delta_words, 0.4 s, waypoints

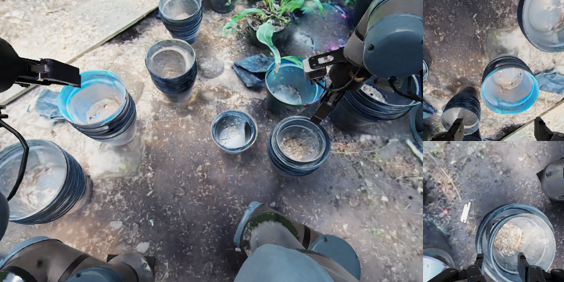R 262 539 298, -13 97 -19, -56 -23 -80, 45. L -292 347 263, 1 90 44, -100 -1 4, 87. Camera 789, -2 92 38, 100 2 0

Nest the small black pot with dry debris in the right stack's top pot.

R right 5 up 70 away 8 tipaway 0 close 1
